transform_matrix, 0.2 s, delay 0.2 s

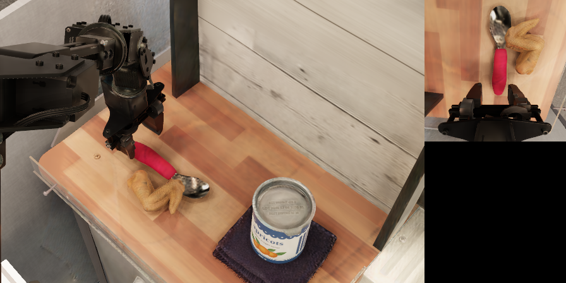R 299 221 32, 1 1 -100, -99 -17 -1, 37. Camera 56 -178 638, 40 44 -80, 74 -68 0
matrix: 0.170 -0.985 0.011 0.299 -0.985 -0.170 0.007 0.221 -0.006 -0.012 -1.000 0.032; gripper: 0.037

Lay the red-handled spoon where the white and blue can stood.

matrix: 0.169 -0.986 -0.011 0.296 -0.986 -0.169 -0.006 0.219 0.004 0.011 -1.000 0.012; gripper: 0.000
